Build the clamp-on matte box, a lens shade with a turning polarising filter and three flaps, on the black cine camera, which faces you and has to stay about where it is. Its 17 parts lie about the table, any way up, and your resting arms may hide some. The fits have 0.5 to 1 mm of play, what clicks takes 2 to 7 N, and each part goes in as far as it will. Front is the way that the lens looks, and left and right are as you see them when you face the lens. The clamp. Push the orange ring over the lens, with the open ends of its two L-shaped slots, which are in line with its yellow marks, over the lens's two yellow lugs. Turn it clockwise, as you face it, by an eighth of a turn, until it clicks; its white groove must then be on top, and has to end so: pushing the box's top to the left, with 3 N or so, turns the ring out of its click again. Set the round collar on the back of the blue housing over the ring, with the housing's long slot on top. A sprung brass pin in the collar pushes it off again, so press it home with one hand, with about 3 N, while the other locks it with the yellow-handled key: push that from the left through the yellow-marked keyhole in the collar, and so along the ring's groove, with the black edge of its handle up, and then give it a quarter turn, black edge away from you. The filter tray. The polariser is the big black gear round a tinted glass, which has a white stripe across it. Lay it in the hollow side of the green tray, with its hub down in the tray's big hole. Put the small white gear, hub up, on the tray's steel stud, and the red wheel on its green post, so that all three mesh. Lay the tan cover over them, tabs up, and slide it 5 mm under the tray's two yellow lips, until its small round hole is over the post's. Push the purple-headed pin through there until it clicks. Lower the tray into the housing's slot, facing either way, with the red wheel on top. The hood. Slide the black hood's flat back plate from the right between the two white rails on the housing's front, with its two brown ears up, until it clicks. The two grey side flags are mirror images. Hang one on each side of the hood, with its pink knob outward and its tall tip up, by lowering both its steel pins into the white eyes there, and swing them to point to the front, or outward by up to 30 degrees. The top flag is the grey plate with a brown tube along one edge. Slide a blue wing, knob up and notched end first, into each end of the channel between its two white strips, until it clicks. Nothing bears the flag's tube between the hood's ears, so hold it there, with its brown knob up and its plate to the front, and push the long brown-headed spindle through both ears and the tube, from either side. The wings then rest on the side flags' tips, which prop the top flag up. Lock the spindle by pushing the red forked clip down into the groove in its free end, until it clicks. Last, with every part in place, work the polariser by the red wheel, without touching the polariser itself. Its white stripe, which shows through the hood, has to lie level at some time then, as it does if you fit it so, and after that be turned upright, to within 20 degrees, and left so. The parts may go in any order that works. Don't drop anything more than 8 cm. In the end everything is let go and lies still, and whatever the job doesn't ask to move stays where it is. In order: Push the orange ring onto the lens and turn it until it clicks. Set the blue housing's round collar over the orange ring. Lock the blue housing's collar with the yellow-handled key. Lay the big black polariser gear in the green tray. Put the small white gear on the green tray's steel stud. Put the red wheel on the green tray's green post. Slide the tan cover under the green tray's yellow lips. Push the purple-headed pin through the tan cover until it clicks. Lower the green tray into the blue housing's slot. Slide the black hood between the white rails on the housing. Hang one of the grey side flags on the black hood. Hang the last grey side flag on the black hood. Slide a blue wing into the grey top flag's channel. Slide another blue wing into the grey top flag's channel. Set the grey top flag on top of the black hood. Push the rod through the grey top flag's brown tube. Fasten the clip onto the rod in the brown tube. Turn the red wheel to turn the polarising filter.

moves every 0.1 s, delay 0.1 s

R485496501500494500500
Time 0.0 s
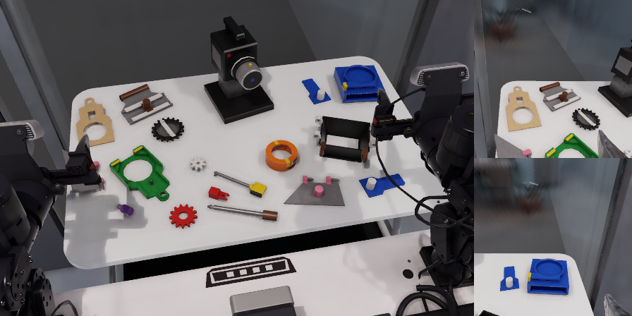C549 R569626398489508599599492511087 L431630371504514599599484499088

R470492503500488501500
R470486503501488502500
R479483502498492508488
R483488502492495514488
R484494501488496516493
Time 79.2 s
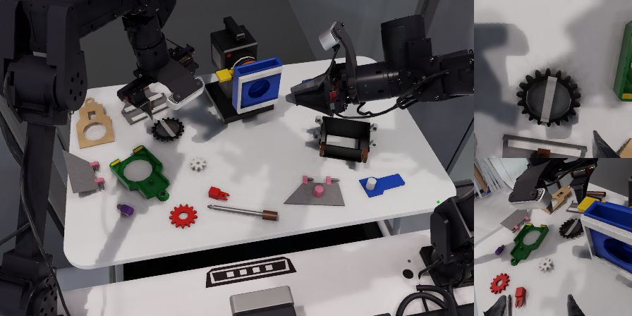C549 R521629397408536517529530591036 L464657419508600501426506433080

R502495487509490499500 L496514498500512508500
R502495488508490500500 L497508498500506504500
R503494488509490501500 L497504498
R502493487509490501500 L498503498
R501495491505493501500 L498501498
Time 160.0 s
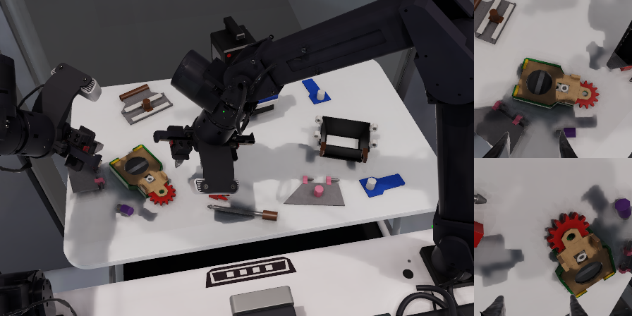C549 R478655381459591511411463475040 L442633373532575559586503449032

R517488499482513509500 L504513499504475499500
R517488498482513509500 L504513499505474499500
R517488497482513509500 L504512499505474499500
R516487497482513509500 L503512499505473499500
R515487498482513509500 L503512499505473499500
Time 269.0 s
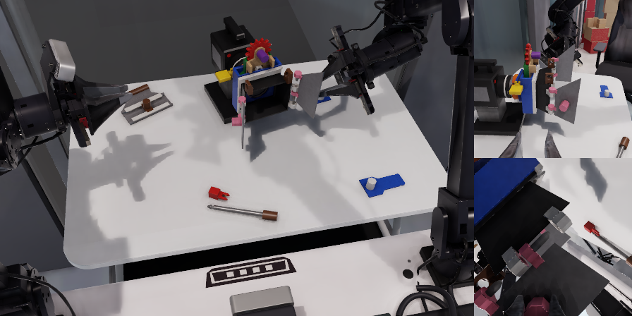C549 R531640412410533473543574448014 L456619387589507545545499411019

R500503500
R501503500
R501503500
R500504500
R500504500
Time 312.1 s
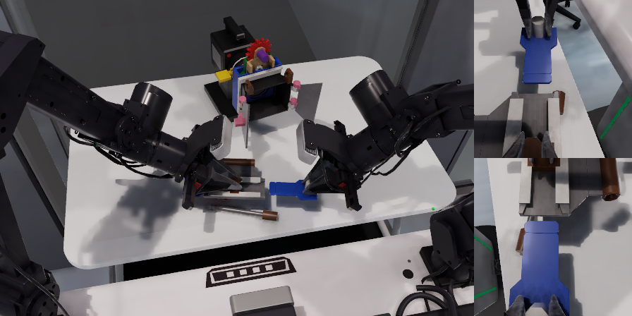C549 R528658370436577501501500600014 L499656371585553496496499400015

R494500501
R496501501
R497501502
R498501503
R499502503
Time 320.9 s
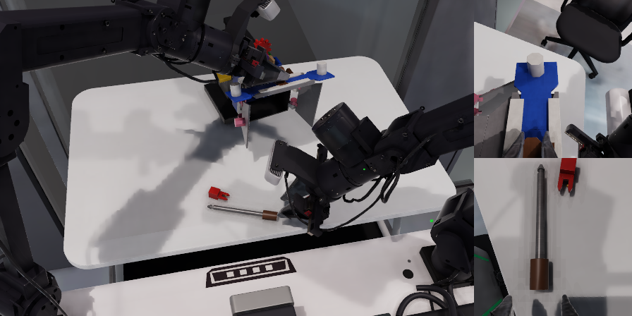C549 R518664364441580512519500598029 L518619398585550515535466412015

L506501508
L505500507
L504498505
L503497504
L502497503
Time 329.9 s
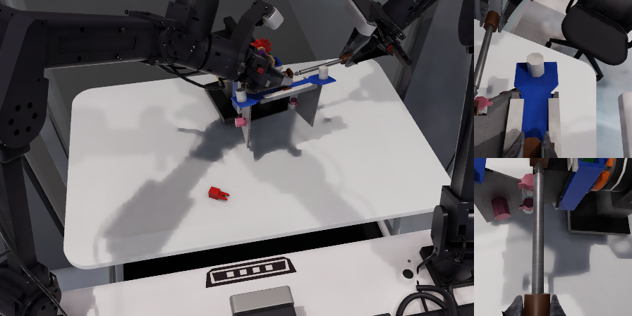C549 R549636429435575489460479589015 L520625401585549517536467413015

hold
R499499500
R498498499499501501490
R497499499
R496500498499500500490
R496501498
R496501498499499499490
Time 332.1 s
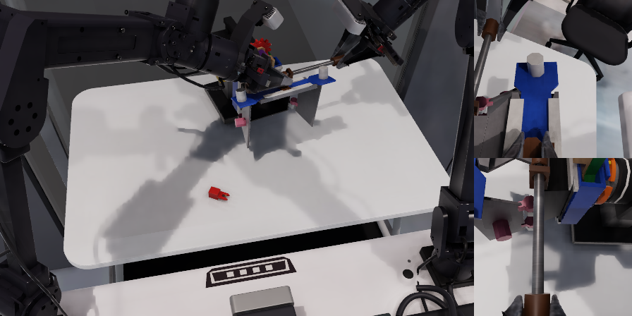C549 R545635426435575486461483590015 L520625401585549517536467413015

R494500499
R494499499
R495499499499500501490
R496500498
R495500498
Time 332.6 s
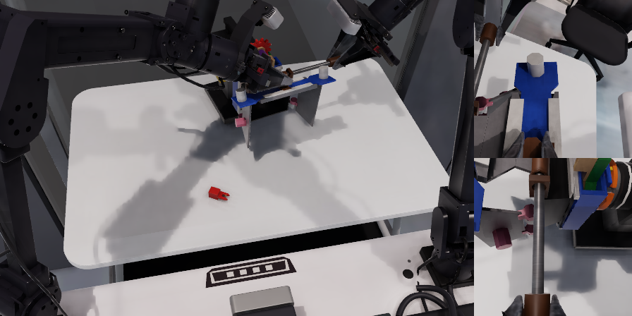C549 R543635426436575485460484590015 L520625402585549517536467413015

R495500499
R494500499499499500490
R494500499
R494500499
R494500498
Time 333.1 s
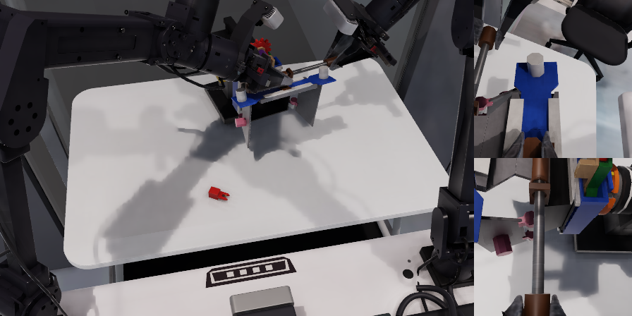C549 R541635425436575484460485590016 L520625402585549517536467413015

R493500498498500500490
R492500497
R492500497
R492500498499500500490
R492500498
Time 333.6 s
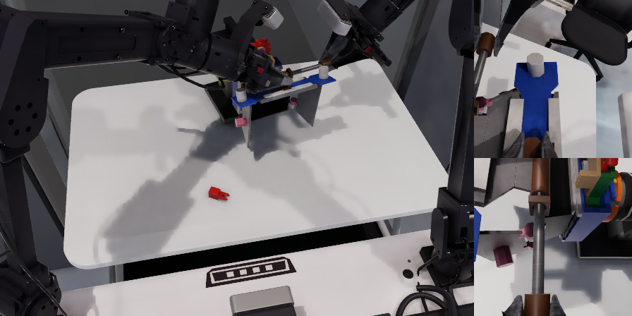C549 R539635424436575482460488591016 L520625401585549517536467413015

R492500498499500500490
R493500498
R492500498499500500490
R492500498
R492499498499499500490
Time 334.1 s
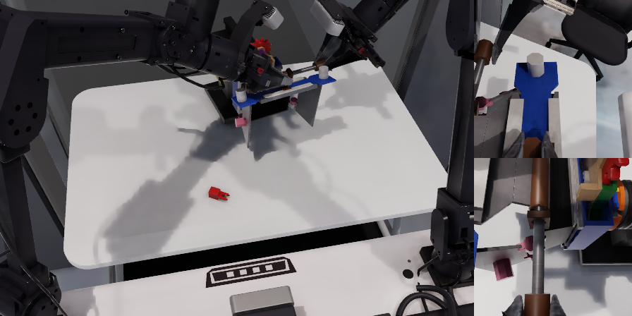C549 R536635422437575481460490591016 L520625401585549517536467413015

R493499498
R492499497499500500490
R491500497
R491500497498500500490
R492500498
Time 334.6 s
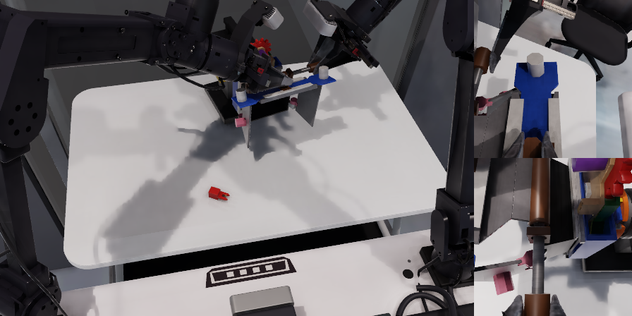C549 R533635421438576479460492591016 L520625401585549517536467413015

R492500497
R492500497499499500490
R492500498
R493500499499499500490
R494500499
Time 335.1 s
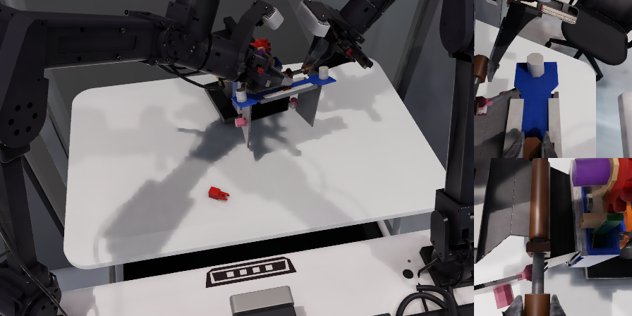C549 R531635420439576478460494591016 L520625401585549517536467413015

R494499499
R493499498
R492499497
R492499497
R493500497
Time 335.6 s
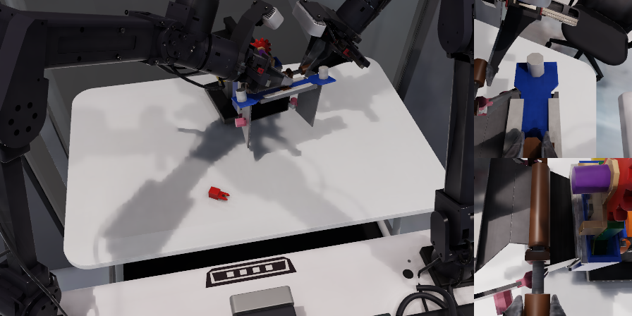C549 R529635419439576477460495592016 L520625401585549517536467413015

R493500497
R493500497
R492500498
R491500498
R490499497
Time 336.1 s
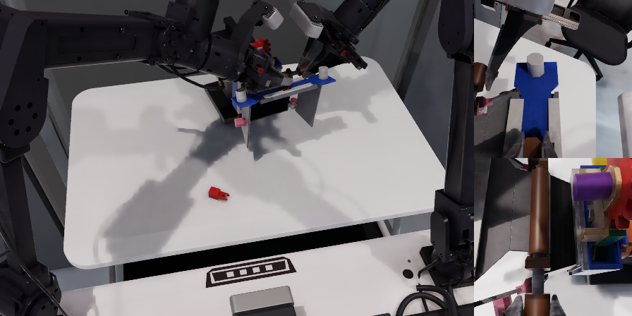C549 R528635419439576478460495592016 L519625401585549517536467413015

R489499497
R488499496
R488499496
R489499496
R492499498
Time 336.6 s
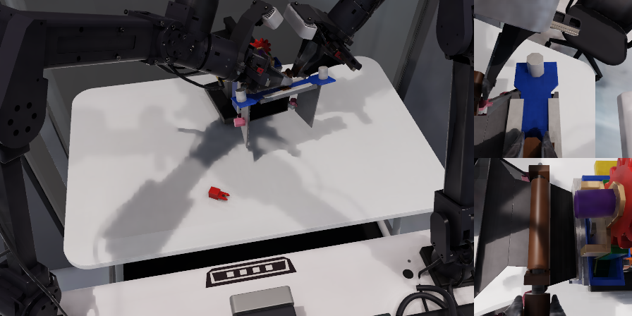C549 R526635418439576477460495591016 L519625401585549516536467413015

R494499499
R495499499
R496499499
R496499499
R496499499
R496499499
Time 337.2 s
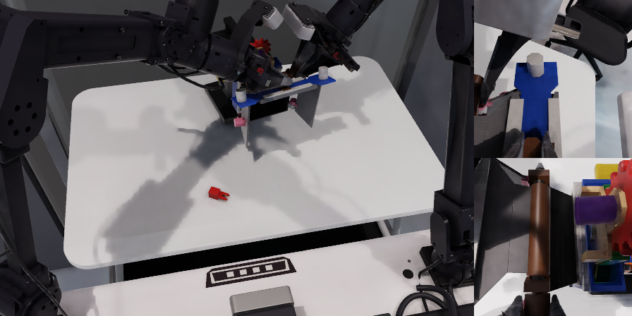C549 R525635417439576477460495591016 L519625401585549517536467413015

R496499499
R497499500
R497499500
R497499499
R498499500
R498499500
R498499499
R498499500
R498499500
R498499499
R498499499
R498499499
R498499499
R499500499
hold
R499500499499500501514 L501502499502499502490
R499500499499500501511 L502504498505499504490
R510489502500500499508 L501504498504499504514
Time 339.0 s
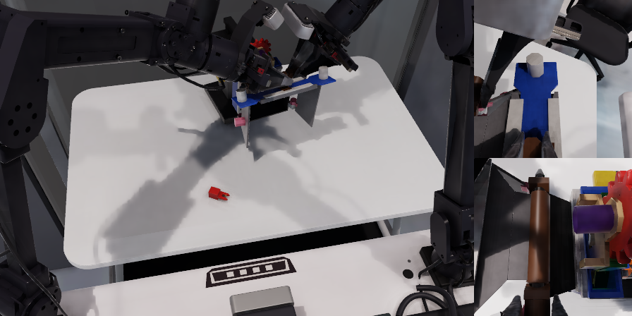C549 R523634417436573476459494591022 L520625401585550518537469412015

R528483508501501493500 L499502499502500502510
R526488506501501493500 L498501499499499501506
R518489494502504495500 L488495495498501501500
R512482486504506496500 L478489492498502501500
R509477488505507497500 L476487490498503501500
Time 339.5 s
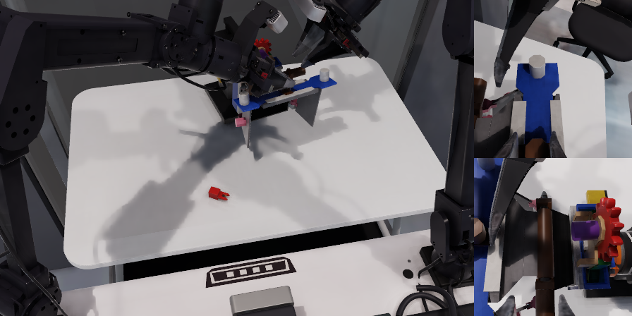C549 R526625416434572478461492592025 L519625401584551520537475411024

R504485485506509499500 L477480488499506500500
R501495479506511500500 L477476484499509500500
R499494479508513501500 L476470484500511500500
R497496480508514501500 L471479482501511500500
R496500479508515502500 L465492477500511500500
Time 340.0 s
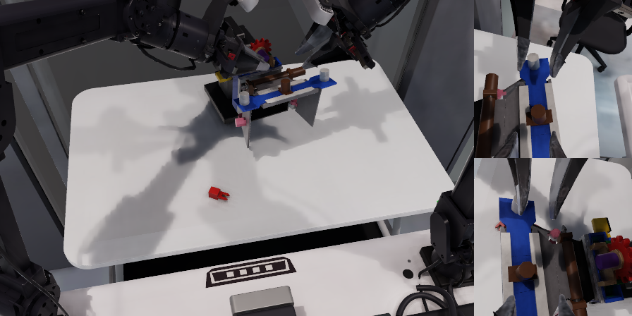C549 R525616403428569493474482595025 L508614399586550515528479406024

R497502482508515501500 L466499476499511500500
R499505486509516500500 L468508477499511500500
R498509487509516500500 L470516477500512500500
R498510487509517501500 L470520477500512500500
R499512491507514500500 L474524480500511499500
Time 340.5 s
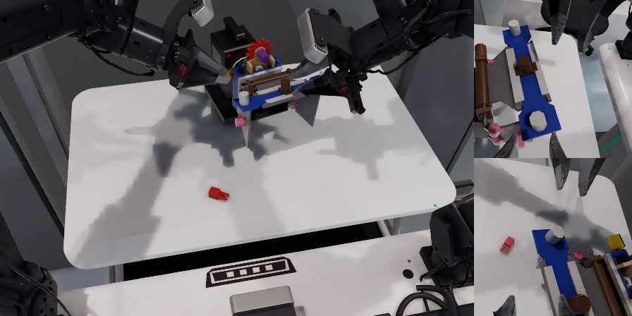C549 R520617387423563510490471595025 L492617392586550504513485402024

R500514495504511499500 L479528481499511498500
R500516496503509498500 L481531482499511498500
R502510503503508497500 L485531484500511498500
R504504511504508497500 L488532485500511498500
R505501514504507497500 L489532486499511498500
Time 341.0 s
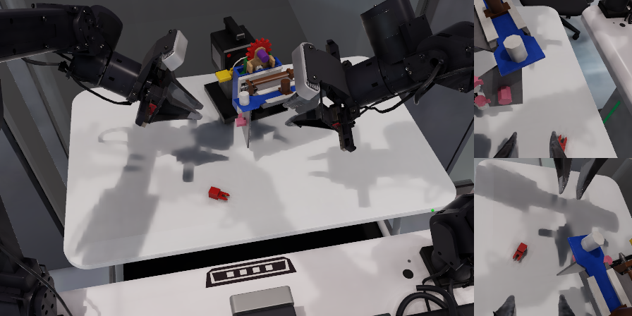C549 R518622378422561515495470595025 L483632388586551493497491400024

R505501514504507497500 L494518488497507497500
R505502513504507497500 L496517489498506497500
R505502514504507497500 L495523490499507497500
R504501510503505498500 L494533489498509498500
R503501506501503499500 L495534488498509498500
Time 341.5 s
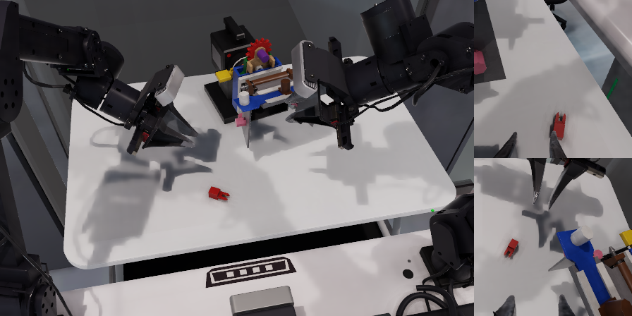C549 R518623380424562520498467594025 L480646386585550483483496402024

R502501504 L497530488499509499500
R501501502 L498525489499507499500
L498519491498506499500
L499509492497503499500
L501505491496503500500
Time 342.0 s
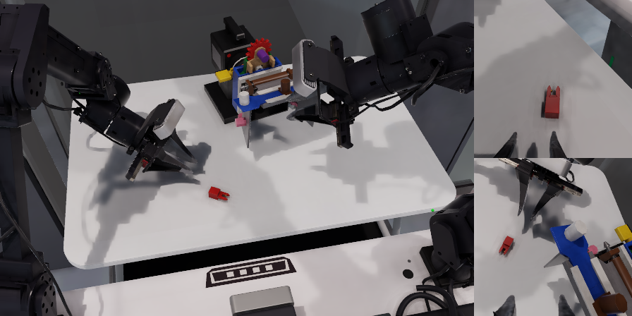C549 R519623382425562522500467594025 L478661384583550475471501404024

L503505491496502500500
L504507489495503500500
L504505490495502500500
L503504490495501500500
L502503491495501500500
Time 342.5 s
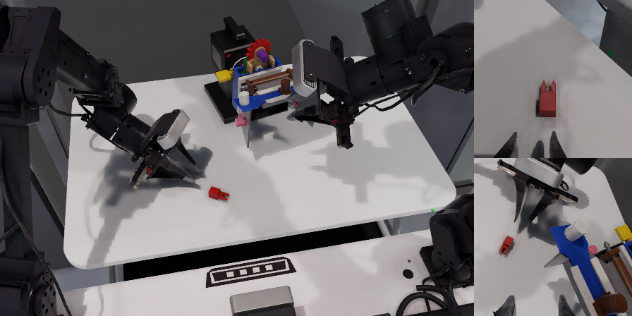C549 R519623382425562522500467594025 L480665383582551472466503406024

L502504491495501500500
L502503491495502500500
L502500491495501500500
L500498491494500500500
L499496492494499500500
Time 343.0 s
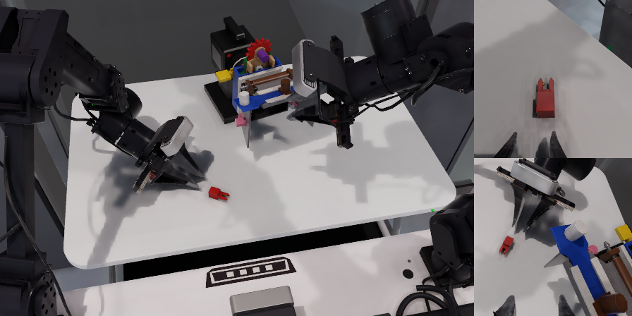C549 R519623382425562522500467594025 L481668382581551471464504407024

L499496492494499500500
L499496493494499500500
L499496493494499500500
L500496494495499500500
L500497497496499500500
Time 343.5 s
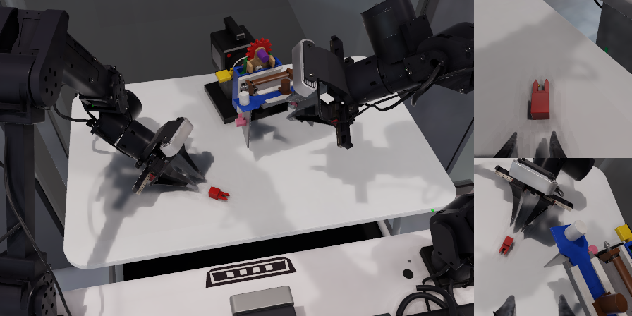C549 R519623382425562522500467594025 L481668381581550470464502407024

L500497499
L501497500
L501498500
hold
hold
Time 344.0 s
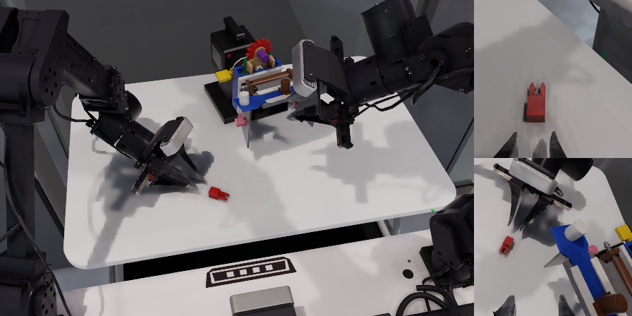C549 R519623382425562522500467594025 L481667380581550469464499407024

hold
L507504498500501500500
L512507495
L515509494
L509508497500501500500
L507506499
L507507498
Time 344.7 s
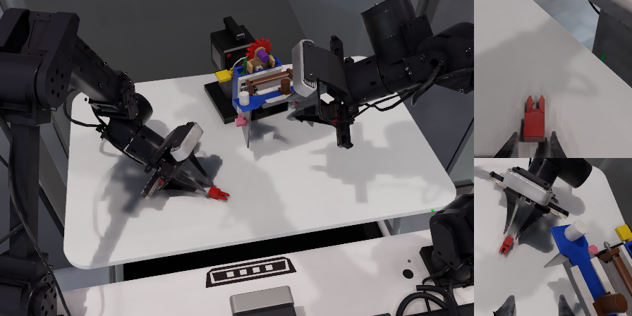C549 R519623382425562522500467594025 L485669379581550468463500407024

L508507497
L507507496
L505505498
L505505498
L506506498
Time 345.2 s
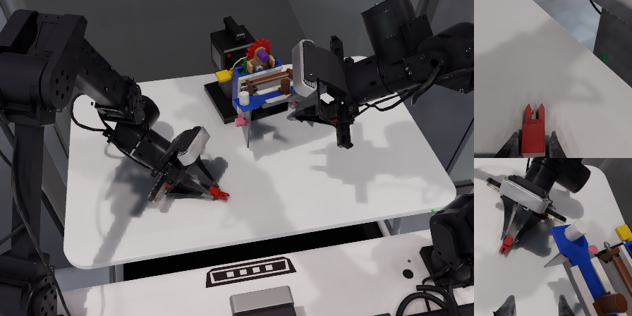C549 R519623382425562522500467594025 L488671378581550468463500407024

L505506498
L503504498500500500483
L501503499500500500483
L501503499500500500492
L501503500500500500493
